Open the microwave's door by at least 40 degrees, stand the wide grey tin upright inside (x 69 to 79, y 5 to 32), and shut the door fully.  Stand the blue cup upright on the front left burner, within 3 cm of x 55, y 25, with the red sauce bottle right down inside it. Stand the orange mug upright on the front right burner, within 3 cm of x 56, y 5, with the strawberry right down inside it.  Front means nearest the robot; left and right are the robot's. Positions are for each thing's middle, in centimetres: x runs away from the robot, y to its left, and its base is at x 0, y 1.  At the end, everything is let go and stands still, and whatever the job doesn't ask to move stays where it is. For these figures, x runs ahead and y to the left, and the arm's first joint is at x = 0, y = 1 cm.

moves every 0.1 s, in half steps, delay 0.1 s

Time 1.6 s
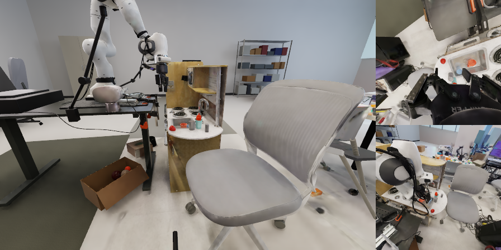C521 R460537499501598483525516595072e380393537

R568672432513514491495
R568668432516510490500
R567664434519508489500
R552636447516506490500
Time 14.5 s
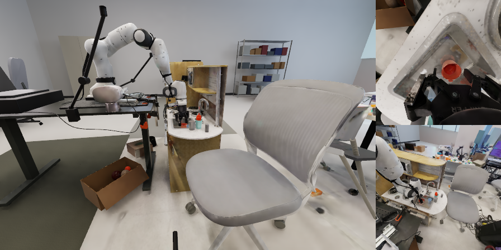C521 R491609536505600496561500579079e425452547

R508502502
R508502502
R508502502
R508502502
R506504501
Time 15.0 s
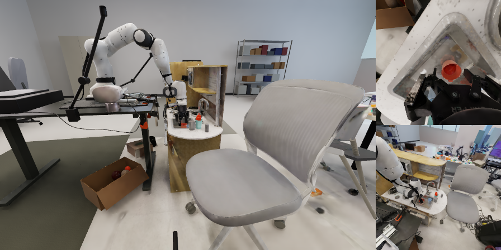C521 R491609536505600496561500579079e425452547

R504504500
R502504501
R500504500500500500460
R500502500500500500460
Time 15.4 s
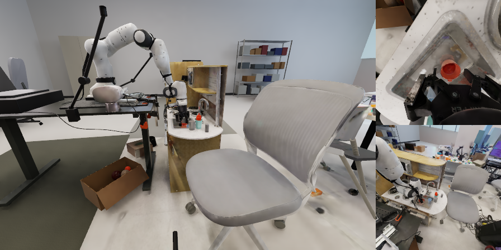C521 R492609536506600496561500579078e425453547

R500500500500500500460
R500498500500500500460
R500498500500500500460
R498498499500500500460
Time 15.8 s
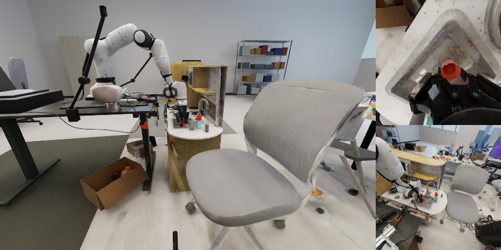C521 R492610536506600496561500579057e425453547

R498498499500500500460
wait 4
R488470501
R479440503
R478408505
R477380507
